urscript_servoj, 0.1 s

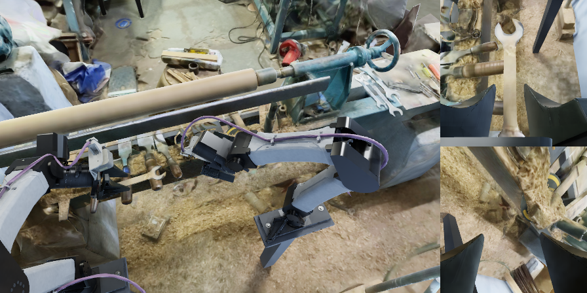R joints 52 74 42 -34 29 -11, 218 -175 81, 60 -3 -80, 67 -54 51, 80. L joints -9 72 47 -49 63 73, 203 141 148, -1 -90 -44, -100 2 -2, 40. Camera -208 -9 854, 52 -16 -84, -30 -95 0
servoj([0.9038, 1.2940, 0.7278, -0.5994, 0.5052, -0.1993]) # right
rq_move(20) # right
servoj([-0.1531, 1.2535, 0.8259, -0.8560, 1.0965, 1.2692]) # left
rq_move(136) # left

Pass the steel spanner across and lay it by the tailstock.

servoj([0.7859, 1.1241, 0.7568, -0.6075, 0.0721, -0.3056]) # right
rq_move(21) # right
servoj([-0.3016, 1.3137, 0.8630, -0.7377, 1.0966, 1.1278]) # left
rq_move(255) # left
